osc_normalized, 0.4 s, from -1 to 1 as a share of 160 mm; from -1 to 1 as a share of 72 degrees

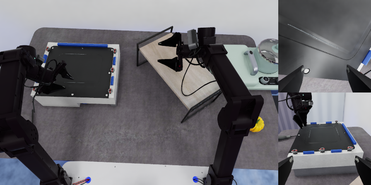R 480 -89 271, 7 99 -14, 100 -7 -3, 88. L 387 304 176, 19 -50 -85, 47 -71 53, 58. Camera -6 6 861, 45 -1 -89, 0 -100 1

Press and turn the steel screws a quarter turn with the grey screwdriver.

[-0.008, 0.043, -0.011, 0.011, -0.005, 0.015, -1.00, -0.071, 0.081, -0.007, 0.010, 0.065, 0.129, -0.31]
